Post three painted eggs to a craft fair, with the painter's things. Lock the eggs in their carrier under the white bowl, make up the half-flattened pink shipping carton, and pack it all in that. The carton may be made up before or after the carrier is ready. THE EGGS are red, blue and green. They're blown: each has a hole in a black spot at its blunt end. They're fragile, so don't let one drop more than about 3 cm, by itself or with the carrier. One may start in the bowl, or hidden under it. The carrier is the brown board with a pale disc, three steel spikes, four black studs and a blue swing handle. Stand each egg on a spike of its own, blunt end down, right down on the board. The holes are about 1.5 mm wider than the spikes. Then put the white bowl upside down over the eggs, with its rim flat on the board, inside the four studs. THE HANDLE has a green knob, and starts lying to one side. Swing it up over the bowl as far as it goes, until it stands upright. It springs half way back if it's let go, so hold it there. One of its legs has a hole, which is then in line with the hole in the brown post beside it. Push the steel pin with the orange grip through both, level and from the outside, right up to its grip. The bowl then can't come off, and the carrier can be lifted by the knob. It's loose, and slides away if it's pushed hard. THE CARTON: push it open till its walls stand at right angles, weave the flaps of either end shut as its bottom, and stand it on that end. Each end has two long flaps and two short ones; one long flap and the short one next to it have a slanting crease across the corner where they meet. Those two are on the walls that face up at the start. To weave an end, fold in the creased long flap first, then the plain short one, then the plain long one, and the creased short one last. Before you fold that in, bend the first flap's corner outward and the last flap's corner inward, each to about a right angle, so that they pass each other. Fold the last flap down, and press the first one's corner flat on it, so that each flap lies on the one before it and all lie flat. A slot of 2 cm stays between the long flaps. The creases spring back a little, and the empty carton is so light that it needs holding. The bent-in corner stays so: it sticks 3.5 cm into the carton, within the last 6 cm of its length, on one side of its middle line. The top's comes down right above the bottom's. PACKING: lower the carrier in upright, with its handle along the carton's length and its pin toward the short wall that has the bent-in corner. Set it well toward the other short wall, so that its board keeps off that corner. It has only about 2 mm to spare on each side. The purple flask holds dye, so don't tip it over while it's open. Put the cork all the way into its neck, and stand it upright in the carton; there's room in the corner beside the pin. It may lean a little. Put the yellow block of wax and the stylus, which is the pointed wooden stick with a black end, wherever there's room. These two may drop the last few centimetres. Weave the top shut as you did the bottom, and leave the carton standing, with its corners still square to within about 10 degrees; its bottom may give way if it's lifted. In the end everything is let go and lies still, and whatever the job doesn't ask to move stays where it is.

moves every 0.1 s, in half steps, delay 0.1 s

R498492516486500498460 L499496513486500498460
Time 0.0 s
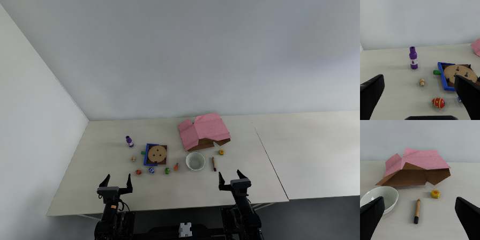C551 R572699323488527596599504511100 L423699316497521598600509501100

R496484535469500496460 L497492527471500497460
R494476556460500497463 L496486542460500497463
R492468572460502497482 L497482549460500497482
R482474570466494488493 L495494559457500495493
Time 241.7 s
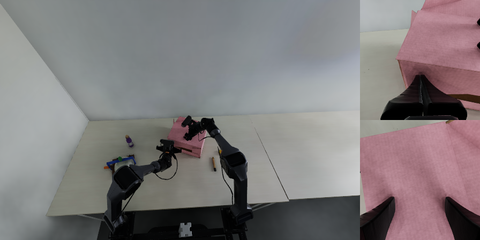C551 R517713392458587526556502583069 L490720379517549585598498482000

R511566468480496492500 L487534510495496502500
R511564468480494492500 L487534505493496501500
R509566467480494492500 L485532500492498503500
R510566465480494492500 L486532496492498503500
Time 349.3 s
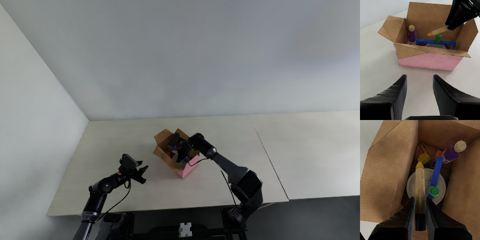C551 R504704348472595516552500586014 L458687326552560560576498435036

R503562488489498489500
R500554489494498493500
R499546491
R501544492
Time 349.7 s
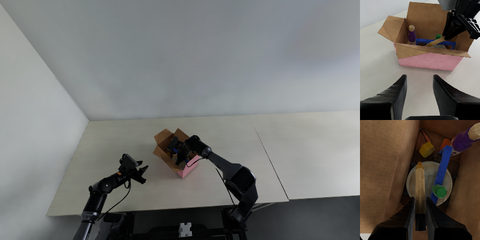C551 R505713348476596513552501586014 L458687326552560560576498435036

R501540492
R501534492
R499526491
R500524489
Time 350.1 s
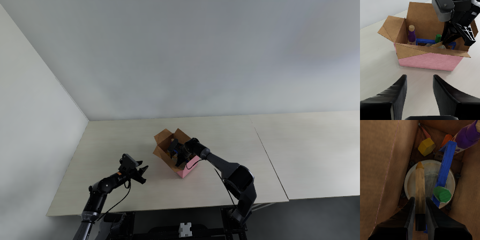C551 R505719348477596513552501585014 L458687326552560560576498435036

R500522489
R500524489
R500522489
R501516487
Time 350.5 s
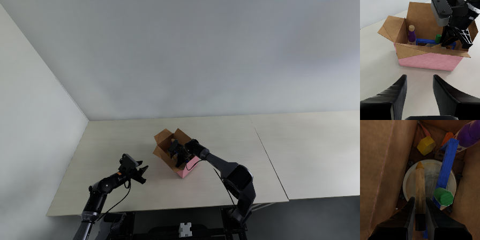C551 R505721349477596513552501585013 L458687326552560560576498435036

R501510487
R501506487
R499506487
R499506487
R501506487
R501506487
R501506487
R501506487
R501506487
R501506487
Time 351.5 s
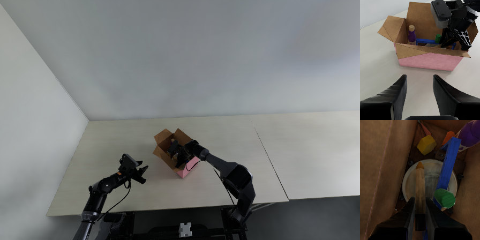C551 R505722348477596513552501586013 L458687326552560560576498435036

R500504489
R499500493
R500498496
hold
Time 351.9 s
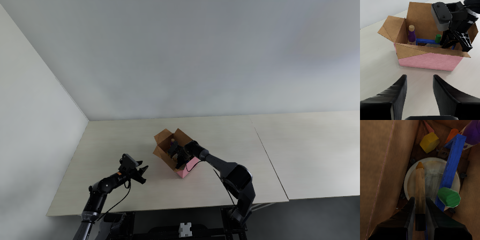C551 R505723347477597512551501586013 L458687326552560560576498435036

hold
hold
R501498498499500502514 L497510527494498493491
R501498498499500502512 L497522555490498487491
R500498500500500500507 L496526572487496484482
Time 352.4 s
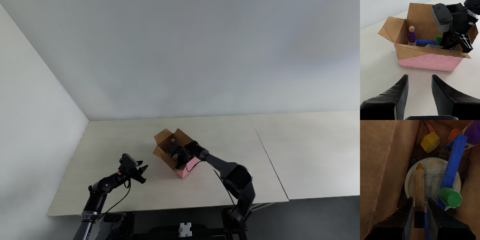C551 R505723347477597512551502586021 L458688327553560560577497436030

R500466500 L499526580486496481482
R502436501 L499524582487496479486
R502410501 L497524585489494480490
R501398503505500504500 L497524585487494479493
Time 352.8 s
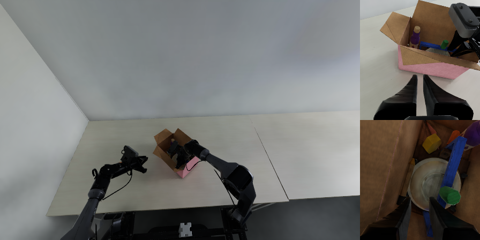C551 R504719346477597511550502587025 L458694339558560555577482439005

R503398503510500508500 L497524585486494481500
R504400502511502509500 L497526585486496481500
R503402508515502515500 L497528585487496479500
R500404515520502519500 L497528585485496479500
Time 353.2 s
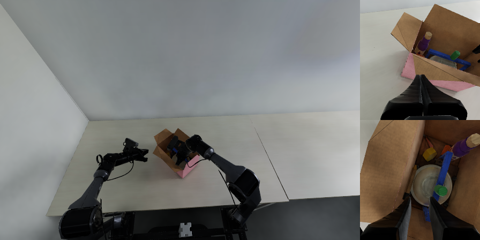C551 R503702346471594516549500587025 L457700355562558553577468445000

R499410517523502523500 L499526580485496479500
R484436543521502524500 L500524578485496479500
R472460568518502525500 L503526577485496479500
R463478584513502525500 L503526577484496476500
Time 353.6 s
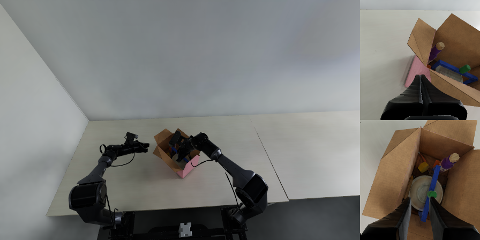C551 R502692351461589525550497587025 L456705368566555550575456450000

R460490592512502522500 L502526579484496476500
R458494591512502522500 L500526578484496476500
R458494591512502522500 L501526576483496478500
R460492592512502522500 L503516551487498484500
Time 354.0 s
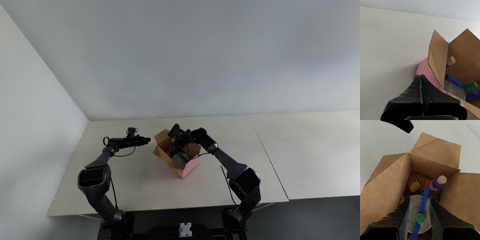C551 R496692363452583529550499587025 L456709379570552548571445455000

R459490593512502522500 L505508524493500491500
R460490592512500522500 L505500504498502495500
R460492592511500522500 L504500500
R461496590511500522500 L504500500
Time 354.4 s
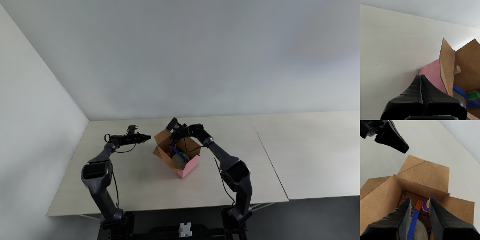C551 R488693376443576532550501587025 L455711384572551547569440459000

R465496585511502522500 L504500502
R477494562508502516500 L504500500
R482506543506502511500 L504500500
R486514529506502507500 L504500500
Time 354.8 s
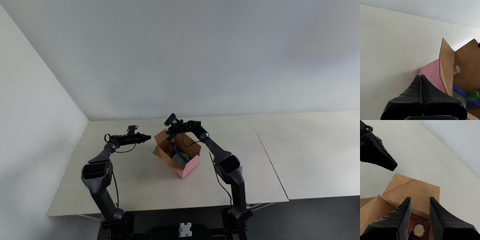C551 R483695387437570534550503587025 L455711384572551547569440459000

R487518525505502504500 L504500500
R489518521505502504500 L504500500
R489514517 L504500502
R489510515
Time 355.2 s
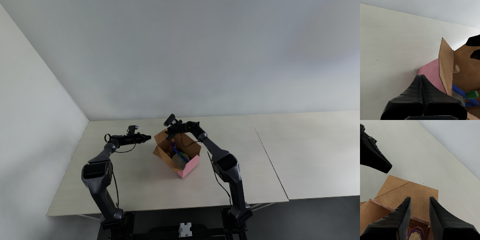C551 R481699390436568535550503587025 L456711383573550547568440459000

R491510511
R491510511
R491508511
R492508510
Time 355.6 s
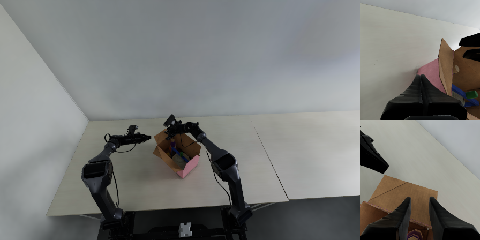C551 R480703391436568535550503586025 L456711384573550547568439459000

R492500508
R495494507
R497492507
R497492507
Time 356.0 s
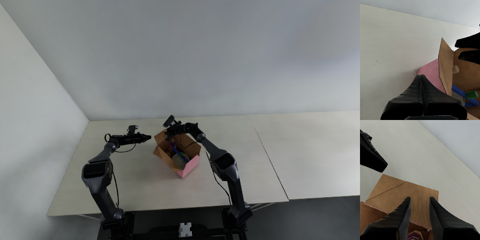C551 R480704392436568536550503586025 L456711384573550547568439459000

R495492507
R496492505
R497490507
R497490507
R498490506
R498490506
R498490506
R498490506
R496490505
R496490505
R498490506
R498490506
R498492506
R498492506
R496492505
R496492505
R498490506
R498490506
R498492506
R498492506
R498492506
R496490505504500502495 L520508499
R496492505504500502495 L538516498
R498492504502500501490 L551516497
R498492504501500503490 L556516495
R498494504501500503492 L542492492
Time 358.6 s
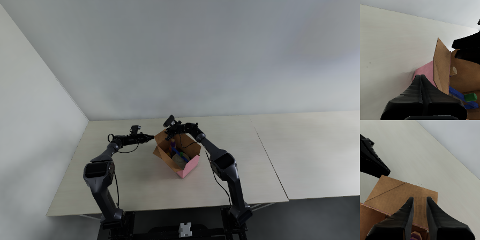C551 R480704392435567536550502586015 L461712384574549547567439458000

R497494501502500501494 L529470488
R497496501502500501495 L521452481
R499496502500500500495 L521446474
R501496503 L517464479
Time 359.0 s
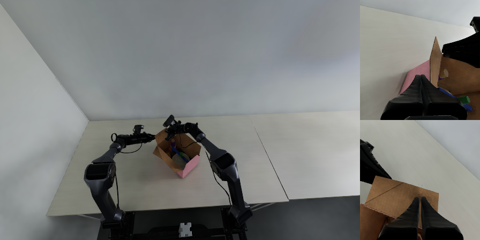C551 R479703392435567536550502586001 L466707383574549547567439458000

L521476476
L521484474
L524484473
L517488479
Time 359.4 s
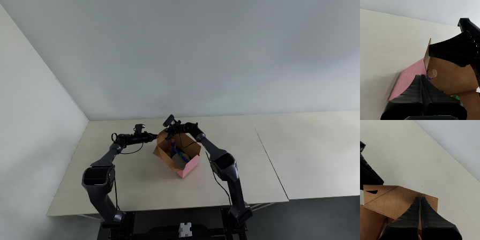C551 R479703392435566536550502586000 L470702379573549547568439458000

L520494482
L521500485
L523502486
L522502488
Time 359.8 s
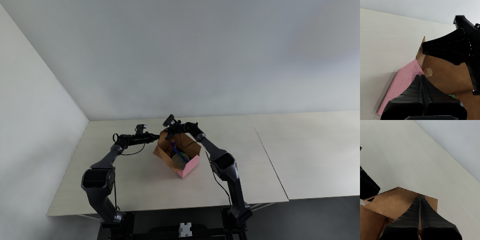C551 R479702392435566536550502586000 L472701378573550547568439458000

L522502488
L522502489498498499500
L519500491
L512500492
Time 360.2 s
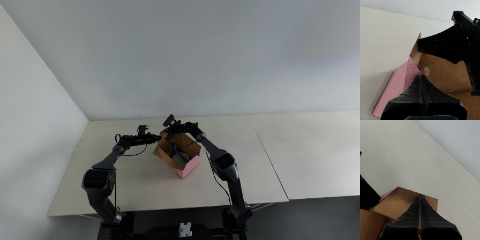C551 R479702392435567536550502587000 L475702377573550546568439458000

L507498494
L504498495
L504498495
L504498495
L504498495
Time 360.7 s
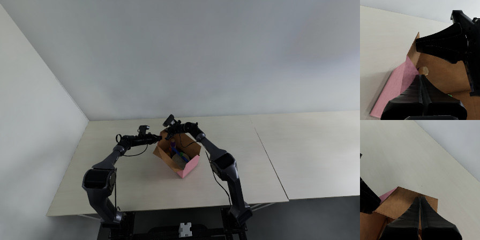C551 R479702392435567536550502587000 L476702377573550546568439458000

L502500494
hold
hold
hold
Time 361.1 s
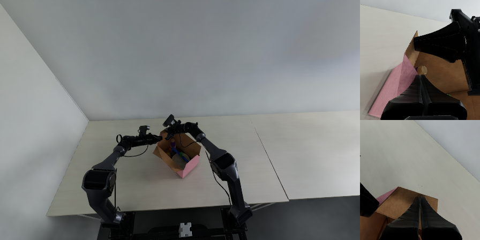C551 R479702392435567536550502587000 L476702376573550547568439459000

hold
R509474493 L480486485
R521446485500502500500 L461474469498500504500
R527426481 L450466460
R545428469505506504500 L448488444494502510500
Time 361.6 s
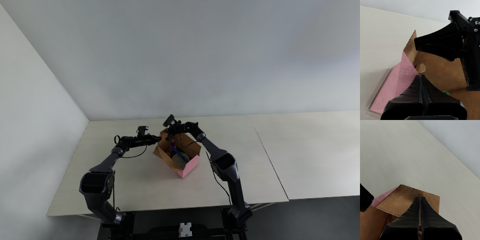C551 R480699390435568535550503587000 L472698373572550547569440459000

R559448457505508504500 L455516431489504515500
R565470453504510502500 L461532427486504518500
R566478451505512504500 L476544438487504516500
R566480450507512505500 L488552452488504514500
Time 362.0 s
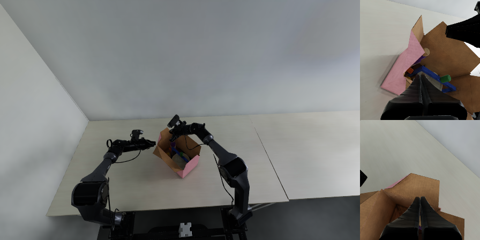C551 R488694382436568536552503585000 L466700364569557544572443462000

R565480453507512505500 L494554463490502513500
R565480453507514505500 L501550477495502511500
R566482451507514505500 L507542488499502508500
R566484451507514505500 L510536496
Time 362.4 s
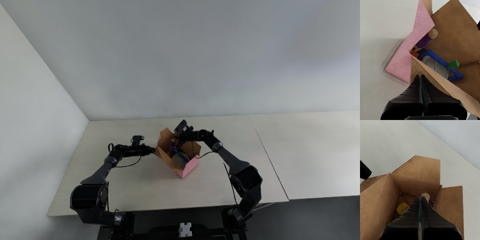C551 R500692371438567541557504582000 L466709357566564540576445464000

R568484450507512503500 L515534500
R569484448507514503500 L517540501
R566486450507514503500 L519542501
R566486450507514505500 L513534501
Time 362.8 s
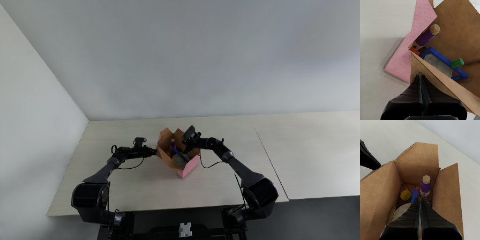C551 R509691363439566544561503579000 L468712357565563541576446463000

R569488448507514505500 L507526499
R568488450506512502500 L502518496
R567490448506512502500 L502516496
R568490446506512502500 L503514497
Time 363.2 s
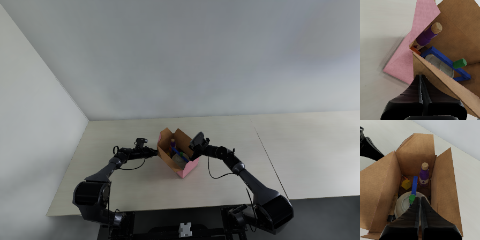C551 R519689354441564549566503575000 L469714357565563542576446464000

R567494443504512502500 L503514497
R566496439502510501500 L503514497
R565498438502510501500 L502514496
R559500440501510503500 L503514497
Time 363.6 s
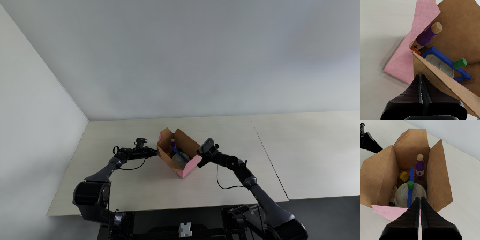C551 R530687345444562554570501571000 L469714357565563542576446464000

R544500457499508502500 L503514497
R537502463 L503512497
R533500468500506500500 L503512497
R531502467 L503510497
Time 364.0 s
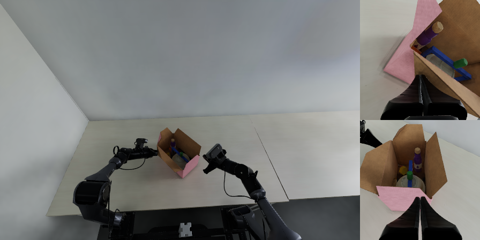C551 R538687337445562557573502568000 L469714357565564542576446464000

R527502472 L503510497
R523504477500504500500 L503510497
R517504481 L503510497
R514502482 L503510497
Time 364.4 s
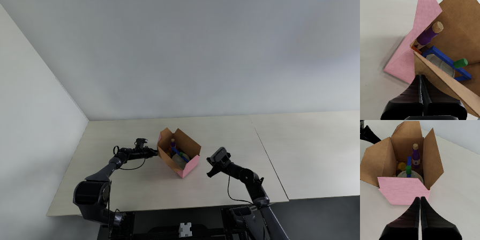C551 R541686334447562558575502566000 L469714357565564542576446464000

R515502485 L503508497
R513502484 L502504496
R511502485501502503500
R507502488
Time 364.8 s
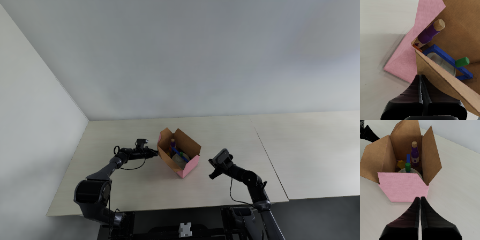C551 R544686332447562558575502566000 L469716357565564541576446464000

R503502493
R500502496
hold
hold
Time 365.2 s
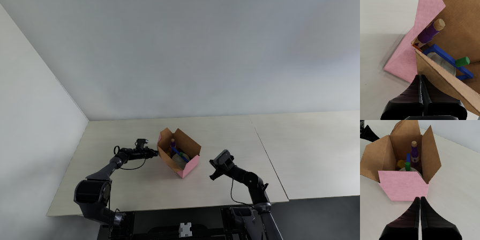C551 R545686331448562559576502565000 L469716357565564541576446464000

hold
hold
hold
hold
hold
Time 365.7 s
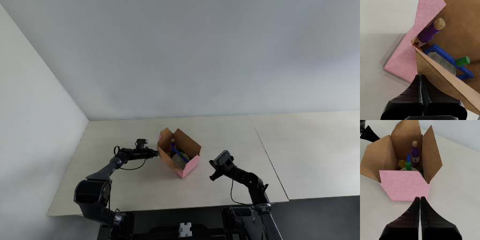C551 R544687331447561559576503565000 L469716357565565540576446464000

hold
hold
L484484481
L467470458500504500500
L464466457
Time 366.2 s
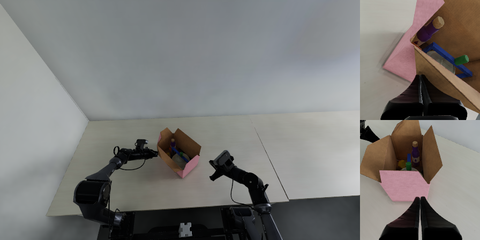C551 R544687331447561559576503565000 L469715355566564539575446463000

L490474450502508501500
L519486443502510501500
L537492437500514500500
L546494435502514501500
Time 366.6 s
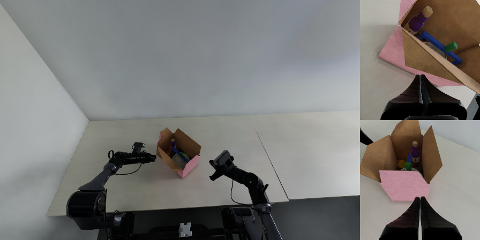C551 R544687331447561559576503565000 L470711344569564534572445458000

L549492434502514501500
L548492437502512501500
L545492443502510501500
L545492443504510502500
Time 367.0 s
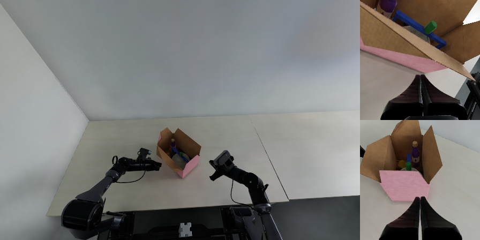C551 R544687331447561559576503565000 L478711333572564527567445451000

L544492445504510502500
L552508474504506502500
L559524503502502501500
L551526519
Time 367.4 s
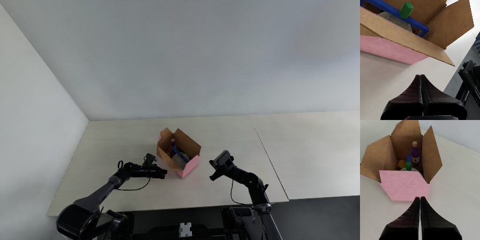C551 R544687331447561559576503565000 L488711323574564520562444445000

L536496532
L527460539506496500500
L525440543504496500500
L522440541
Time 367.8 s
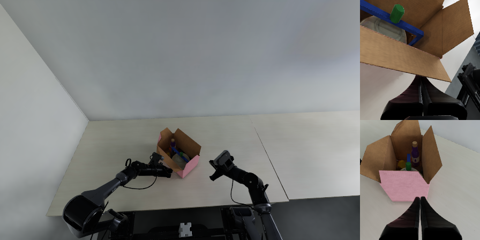C551 R544687331447561559576502565000 L495709327574564521562445444000

L530450543
L537458548
L543474553
L545484558
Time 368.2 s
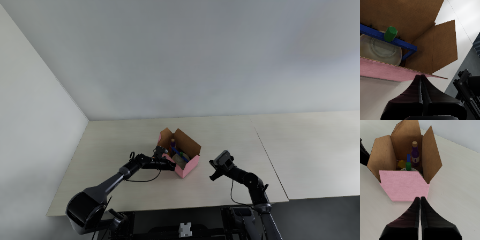C551 R544687331447561559576502565000 L500704332574564520563445445000

L531490545504494500500
L526502541504494500500
L523510540504494500500
L524516542504494500500
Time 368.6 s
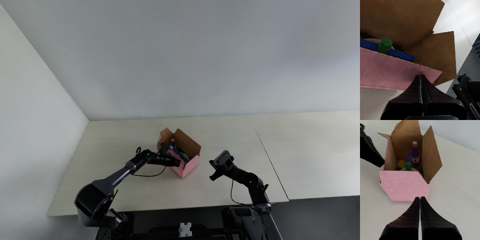C551 R544687331447561559576502565000 L506704337574565518562445445000

L516510535504494500500
L511510531504494500500
L508510527505494498500
L508512527507494499500
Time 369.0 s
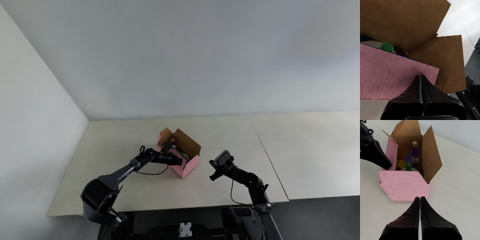C551 R544687331447561559576502565000 L508707339574565518562444445000

L507512525506494500500
L503516523504494502500
L503518523504494502500
L503518523504494502500
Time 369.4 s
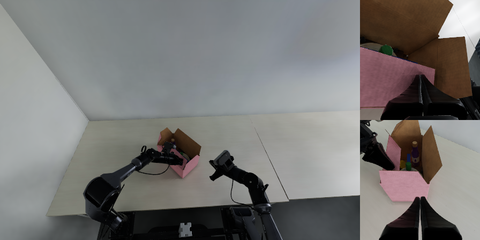C551 R544687331447561559576502565000 L509709340574565518562444445000

L502512522504494502500
L499508519504494502500
L497504518504494502500
L497504518504494502500
